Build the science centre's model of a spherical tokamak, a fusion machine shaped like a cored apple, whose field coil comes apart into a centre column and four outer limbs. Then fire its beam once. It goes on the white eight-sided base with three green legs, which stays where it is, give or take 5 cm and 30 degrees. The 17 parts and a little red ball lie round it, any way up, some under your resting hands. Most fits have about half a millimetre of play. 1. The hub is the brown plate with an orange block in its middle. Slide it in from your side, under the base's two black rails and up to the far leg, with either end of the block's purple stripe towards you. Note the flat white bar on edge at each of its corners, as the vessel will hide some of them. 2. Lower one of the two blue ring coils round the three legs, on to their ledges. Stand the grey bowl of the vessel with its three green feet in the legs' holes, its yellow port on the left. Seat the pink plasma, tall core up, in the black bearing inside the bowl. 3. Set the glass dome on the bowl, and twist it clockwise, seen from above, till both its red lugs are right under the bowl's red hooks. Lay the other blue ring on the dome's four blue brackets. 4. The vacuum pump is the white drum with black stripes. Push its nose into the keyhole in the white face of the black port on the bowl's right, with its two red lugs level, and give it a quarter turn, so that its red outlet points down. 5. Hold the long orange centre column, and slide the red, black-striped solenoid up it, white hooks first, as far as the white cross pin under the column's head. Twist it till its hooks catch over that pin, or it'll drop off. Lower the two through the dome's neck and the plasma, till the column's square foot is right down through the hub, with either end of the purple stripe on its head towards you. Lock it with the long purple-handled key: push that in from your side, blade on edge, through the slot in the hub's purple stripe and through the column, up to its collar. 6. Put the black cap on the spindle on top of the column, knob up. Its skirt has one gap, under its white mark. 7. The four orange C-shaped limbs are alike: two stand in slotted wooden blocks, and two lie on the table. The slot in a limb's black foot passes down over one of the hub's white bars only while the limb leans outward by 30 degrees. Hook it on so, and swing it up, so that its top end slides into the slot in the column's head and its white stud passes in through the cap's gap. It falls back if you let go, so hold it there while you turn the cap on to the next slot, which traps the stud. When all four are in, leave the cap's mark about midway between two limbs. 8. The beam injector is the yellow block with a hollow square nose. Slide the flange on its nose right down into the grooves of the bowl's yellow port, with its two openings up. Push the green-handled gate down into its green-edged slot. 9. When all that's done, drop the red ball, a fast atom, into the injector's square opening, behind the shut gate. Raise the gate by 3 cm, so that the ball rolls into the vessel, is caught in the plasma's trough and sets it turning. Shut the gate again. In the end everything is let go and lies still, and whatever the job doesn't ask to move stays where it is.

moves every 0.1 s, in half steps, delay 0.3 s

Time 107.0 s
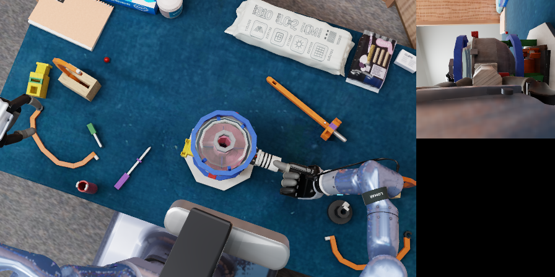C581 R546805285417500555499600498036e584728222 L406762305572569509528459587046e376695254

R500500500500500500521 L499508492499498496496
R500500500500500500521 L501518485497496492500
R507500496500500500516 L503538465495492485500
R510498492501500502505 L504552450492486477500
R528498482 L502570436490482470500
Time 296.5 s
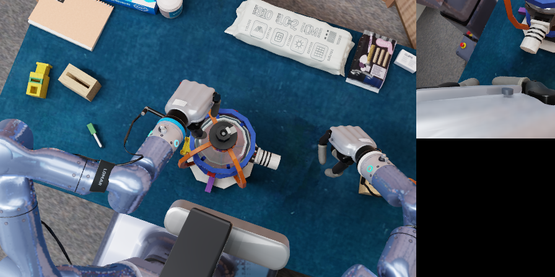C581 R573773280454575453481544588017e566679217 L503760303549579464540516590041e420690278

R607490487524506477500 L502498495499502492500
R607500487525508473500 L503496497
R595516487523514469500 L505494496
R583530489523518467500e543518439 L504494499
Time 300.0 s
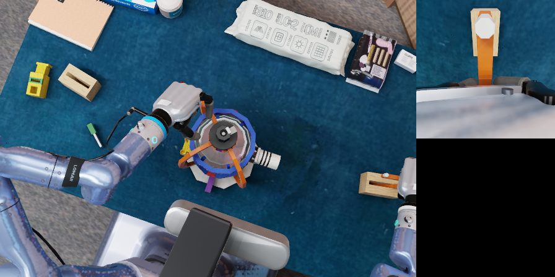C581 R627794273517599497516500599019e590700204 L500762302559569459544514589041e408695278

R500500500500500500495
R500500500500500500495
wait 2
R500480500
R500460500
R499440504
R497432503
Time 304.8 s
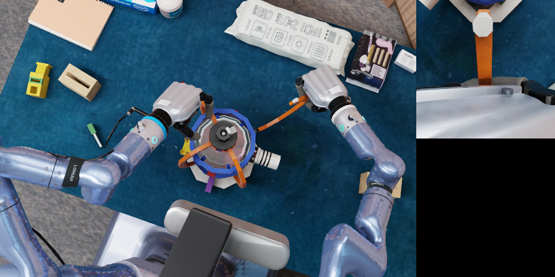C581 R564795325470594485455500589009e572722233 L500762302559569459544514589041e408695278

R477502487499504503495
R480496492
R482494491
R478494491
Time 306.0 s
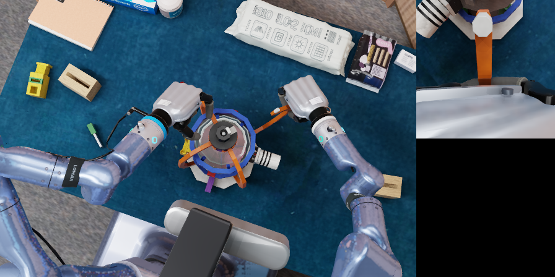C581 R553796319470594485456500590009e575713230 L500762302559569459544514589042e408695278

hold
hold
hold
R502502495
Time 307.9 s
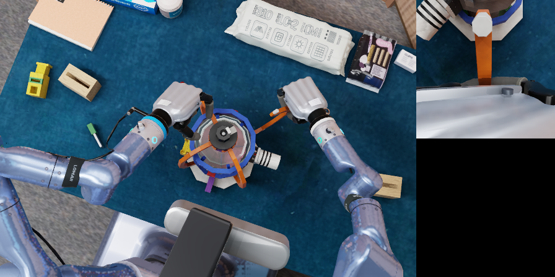C581 R553797318470594485456500590009e576713230 L500762302559569459544514589042e408695278

R499502498
R499502503
R498502505
R496502506
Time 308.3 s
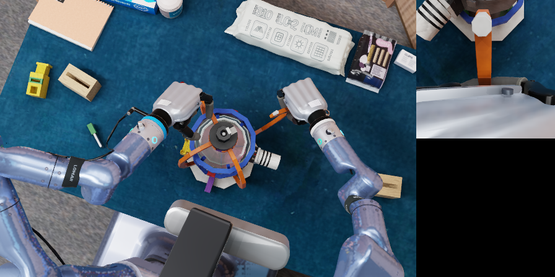C581 R553797318470594485456500590009e576713230 L500762302559569459544514589042e408695278

R494504502
R497504497
R494506496
R494508496
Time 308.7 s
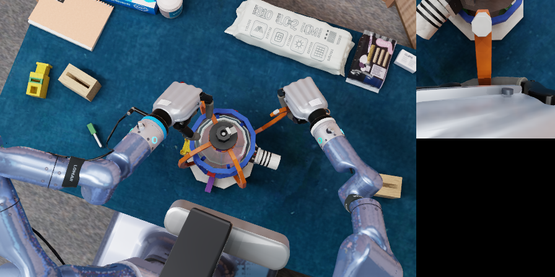C581 R553798318470594485456500590009e576713230 L500762302559569459544514589042e408695278

R497508497
R499506498
hold
hold
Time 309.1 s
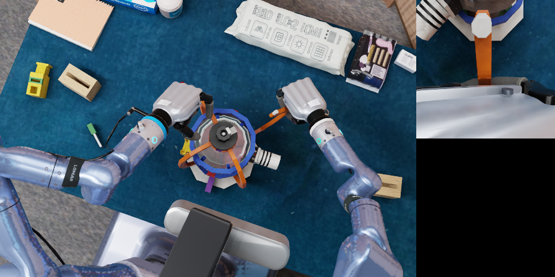C581 R553798318470594485456500590009e576713230 L500762302559569459544514589042e408695278

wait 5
R500504500
R500508500
R498512501497500499495
R499514503
R497516503499500496495
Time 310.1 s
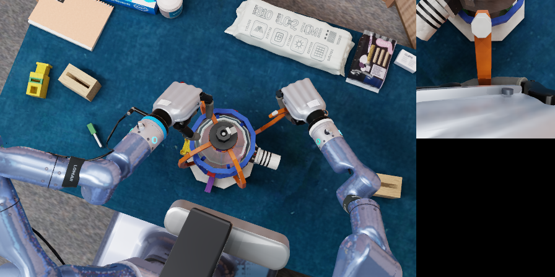C581 R553799318470594485456500590009e576714230 L500762302559569459544514589042e408695278

R489500498503500490495
R482486491506500487495
R474478486506502487495
R471476484507502485495
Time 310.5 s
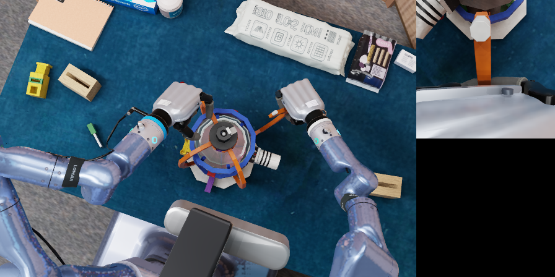C581 R552802318473595485456502590009e575715230 L500762302559569459544514589042e408695278

R464474483507504485495
R461472479507506485495
R462476481507506485495
R467480484506504487495
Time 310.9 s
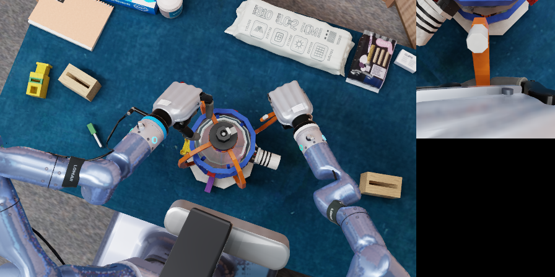C581 R548797317489599492454502589009e578711227 L500762302559569459544514589042e408695278

R477488489504502492495
R482492491503500497495
R490496495
R492498496
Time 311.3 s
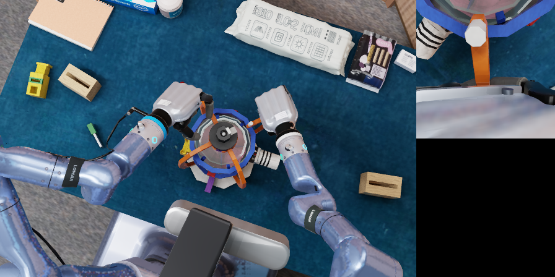C581 R543793314501600498457502590009e570701230 L500762302559569459544514589042e408695278

R493500498
R493500498
R495500498
R495500498
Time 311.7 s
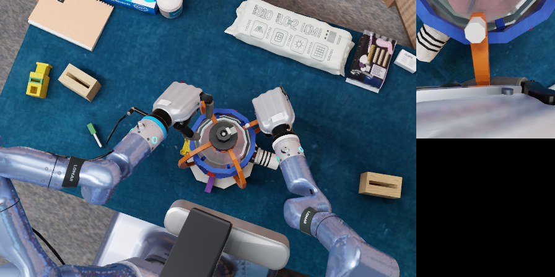C581 R542792313502600500457501590009e569700231 L500762302559569459544514589042e408695278

R495500498
R495500498
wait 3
R497500497499500498495
R494500496501502496495
R489498493503504490495
R485496493504504488495
R482496491504502488495
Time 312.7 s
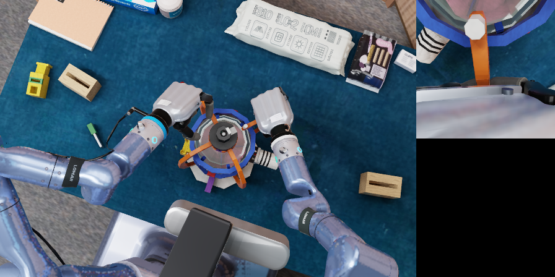C581 R541792313503600500457501590009e567699232 L500762302559569459544514589042e408695278

R484496491505502490495
R489500491504502492495
R489500493502500493495
R489500493503500490495
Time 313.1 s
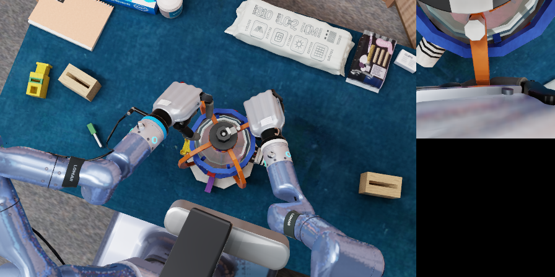C581 R538790311511599504459501591009e561697234 L500762302559569459544514589042e408695278

R489500491504500492495
R491500492502500495495
R494502494501500496495
R497502497
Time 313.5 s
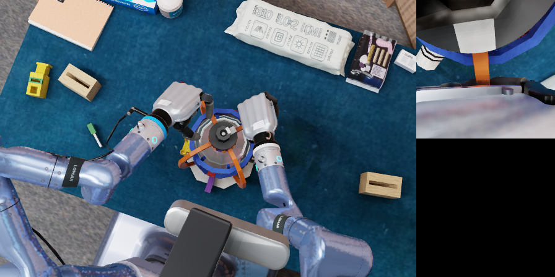C581 R535789310517598507459501591009e557696236 L500762302559569459544514589042e408695278

R499504498
R499504498
R499504498
R499504498
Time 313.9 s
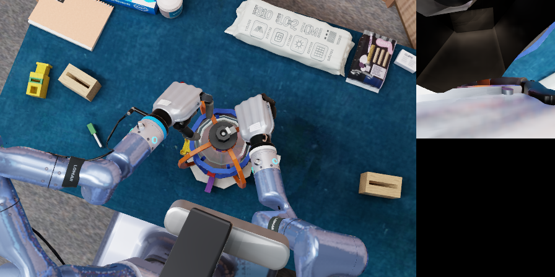C581 R534789310519598508460500591009e555696237 L500762302559569459544514589042e408695278

R499504498
R499504498
R499504498
R499504498
R499504498
R499504498
R499504498
R499504498
R499504498 L525502498500504500500
R499504498 L541502497
R499504498 L541504497498504501500
R499504498 L527504499
R499504498 L518510496
R499504498 L511516494501496502500
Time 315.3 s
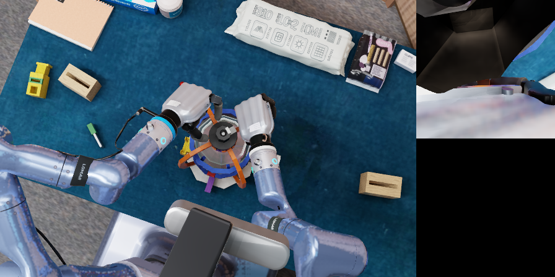C581 R534789310519598508460500592009e555696237 L506762301559569457547514587042e412696279

R499504498 L506518494
R499504498 L504512494
R499504498 L502512495
R499504498 L505512496500498500500
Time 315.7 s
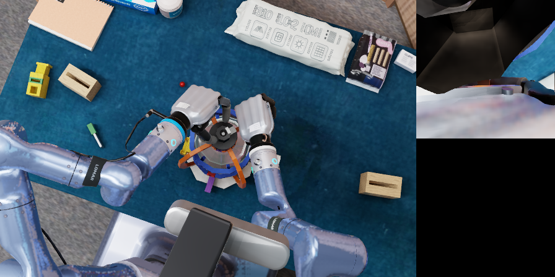C581 R534789310519598508460500592009e555696237 L510764300559569458546515588042e417698281

R499504498 L504514494
R499504498 L504514494501496502500
R499504498 L502512495
R499504498 L501508496
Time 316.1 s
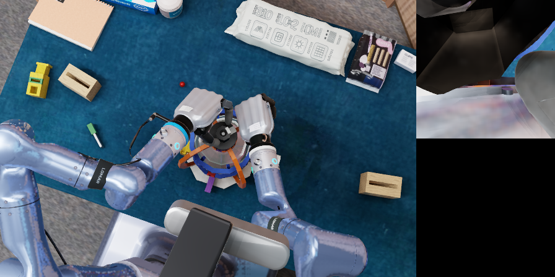C581 R534789310519598508460500592009e555696237 L511765299559569458545514588042e420699282

R499504498 L498504501
R499504498 L498504501
R499504498
R499504498
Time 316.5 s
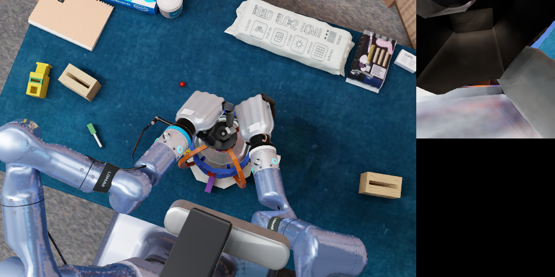C581 R534789310519598508460500592009e555696237 L512767299560569459544514589042e423700282

R499504498
R499504498
R499504498
R499504498
R499504498
R499504498
R499504498
R499504498
R499504498 L500500500500500500460
R499504498 L500500500500500500460
R499504498 L500500500500500500473
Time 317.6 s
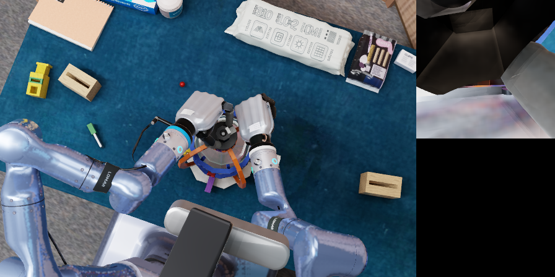C581 R534789310519598508460500592009e555696237 L512767299560569460543515589042e423700283

R499504498 L499500498500500500472
R499504498 L499500498500500500472
R499504498 L500500500500496500490
R499504496 L500500500500494500490
R499504496 L497500499500480500490
R499504498 L497500499500464500490
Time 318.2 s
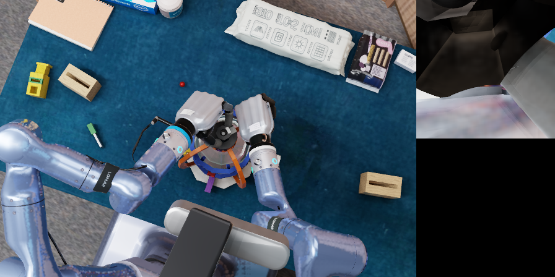C581 R534789310519598508460500592009e555696237 L512767299560569460543514589033e424700282

R499504498 L498498501501454502490
R499504496 L498498501501448502490
R499504496 L499498498501446504490
R499504498 L499498498501446504490
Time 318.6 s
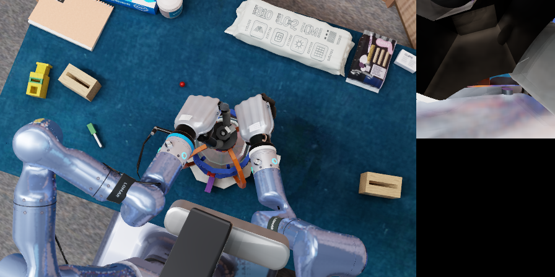C581 R534789310519598508460500592009e555696237 L512767299567568471525515596033e434701282

R501504497 L499498498501448502490
R501504497 L499500498500448500490e579492448
R499504498 L499498498500462500490e556482453
R501504497 L500500500501478502490
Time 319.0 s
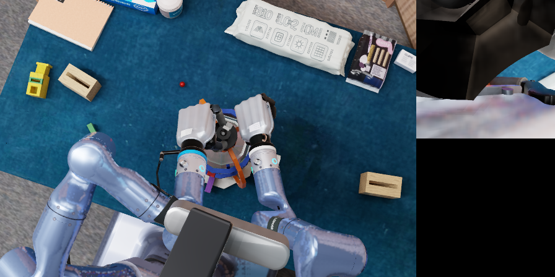C581 R534789310519598508460500592009e555696237 L512767299572570502483514598033e457702275

R501504497 L500500500500488500490
R501504497
R501504497
R501504497
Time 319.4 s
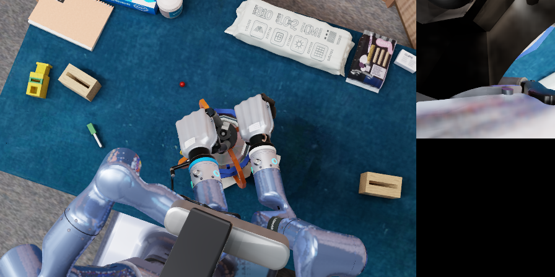C581 R534789310519598508459500591009e555696237 L512767298570570515465515593033e466701268

R501504497
R501504497
R501504497
R501504497
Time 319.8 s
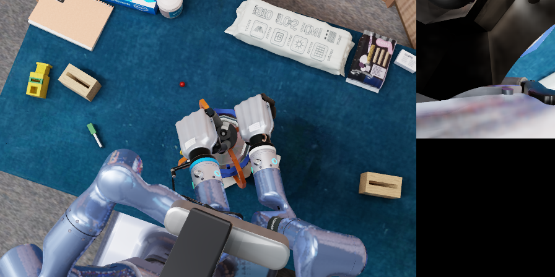C581 R534789310519598508459500591009e555696237 L512767298570570516464515592033e466702268

R501502497
R501502497
R501504497
R499504498
R501502497
R501502497497500499521 L500500500500500500540
R499504498497500499521 L500500500500500500540
R499502498500500500511 L500500500500500500539
R504492505 L501498502502500499519
R504494505 L501498502502500499509
R504494505
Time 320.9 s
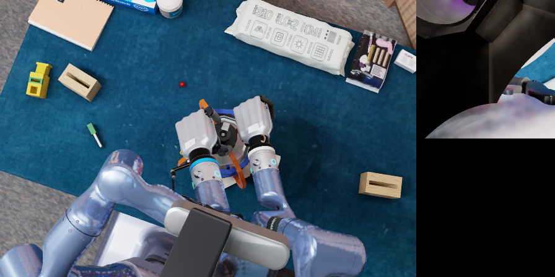C581 R534790309519598506459502591018e554696237 L512767298570570516464515592062e467702268

R503496503
R503496503
R501490502 L500492500
R498484501 L500486500
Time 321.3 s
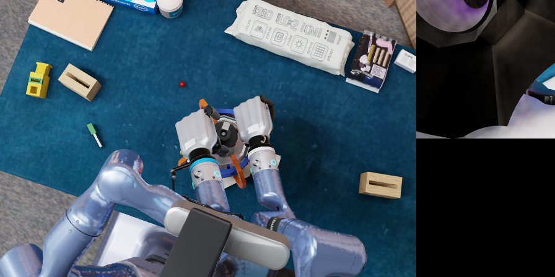C581 R534790309519598507459501591018e554696237 L512767298570569517464515592072e467702268

R492464496 L499466503
R490448495 L501448502e486442484
R538454487508508512500 L489464542499496490500e461448505
R586470475515516525500 L475488589501494485500
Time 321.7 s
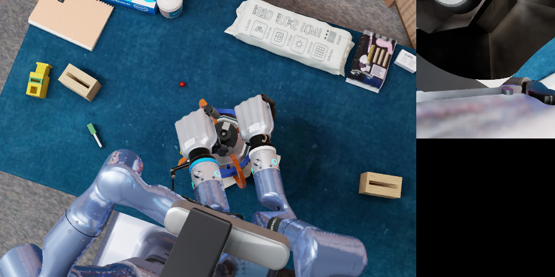C581 R534787309519598507460501592019e555695236 L511765299569570517464514592072e466700268

R616482461516522528500 L453510605498492488500
R607480455519520530500 L451514603497494491500
R600482441518520528500 L441514598496496493500
R595482432517520526500 L434512597496496495500
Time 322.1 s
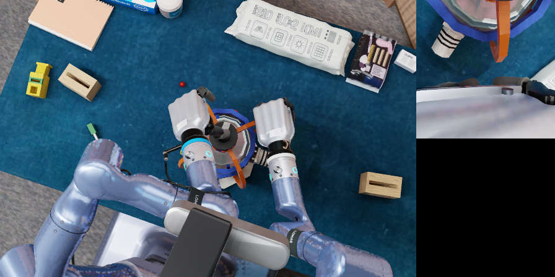C581 R545779305508599513468490594019e565691229 L508759310574565519462516591072e457693271

R586482422517520526500 L425516589496498499500
R584484417517520526500 L421520584492500501500e422494514
R575484411515518525500 L416526575492502503500e423496509
R572484406514516523500 L412530570493504504500
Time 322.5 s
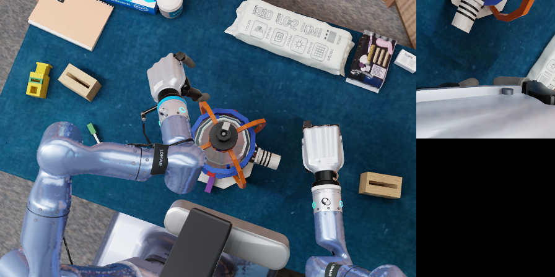C581 R565776293489596525486473595019e582695215 L495762330575563518461520590073e441694278

R563484400516516522500e536518414 L406540559489508506500
R560486397513516521500e528518414 L404540558491508505500
R555486395513516521500 L402546548491508505500
R552486393512514517500 L402550540489510506500
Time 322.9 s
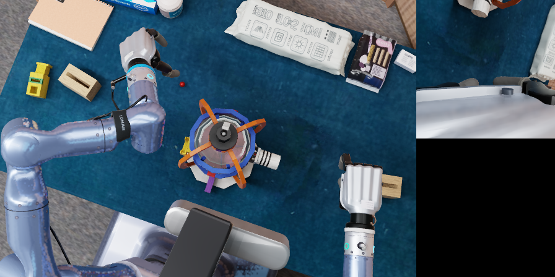C581 R581772274475589538505462592019e591699200 L478768345573567511464524590073e426695280

R543490403511512515500 L399552532491512505500
R537490416511512513500 L398550528492512503500
R522494442506508511500 L397554520493514504500
R515496463504504505500 L398552518495512504500
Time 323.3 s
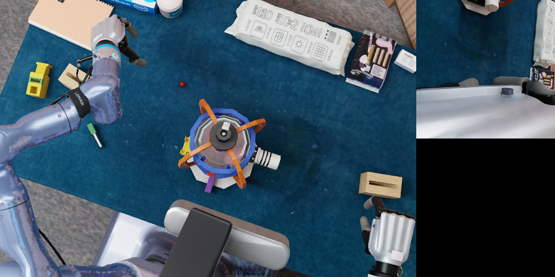C581 R592770252467581549522456587019e595702184 L458778353570572500471529591073e412698280

R507496485 L396554510495514504500
R502498495 L395552508498516501500
L392548505503516501500
L391548503505514502500e457524479
